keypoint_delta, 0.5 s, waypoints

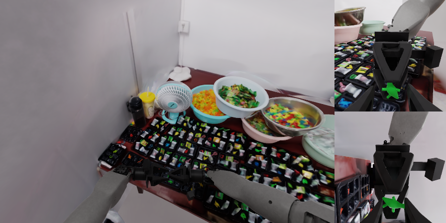R 20 755 349, -100 0 3, 0 -100 0, 26. L 1 756 350, 100 0 -3, -3 -2 -100, 40. Base. Camera 873, 0 70 72, 100 -1 0

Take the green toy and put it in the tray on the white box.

R500500500500494500500506500 L503500500500500518499500483 B500500500
